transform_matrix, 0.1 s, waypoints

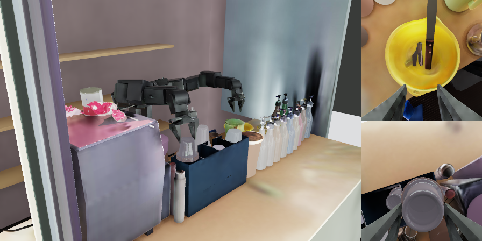R 769 -352 323, 41 -13 -90, -31 -95 0, 60. L 417 477 170, 28 -15 -95, -50 -87 -1, 44. Base. Camera 1589 -1186 829, -67 66 -34, 70 72 0
right matrix: 0.858 -0.308 0.411 0.769 -0.278 -0.951 -0.132 -0.352 0.431 -0.001 -0.902 0.323; gripper: 0.060
left matrix: 0.821 -0.499 0.276 0.417 -0.476 -0.866 -0.152 0.477 0.315 -0.007 -0.949 0.170; gripper: 0.044
base: 0.000 0.000 0.000

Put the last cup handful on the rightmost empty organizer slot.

right matrix: 0.859 -0.313 0.405 0.767 -0.287 -0.950 -0.124 -0.355 0.424 -0.010 -0.906 0.322; gripper: 0.055
left matrix: 0.821 -0.497 0.282 0.418 -0.474 -0.868 -0.151 0.477 0.320 -0.009 -0.947 0.169
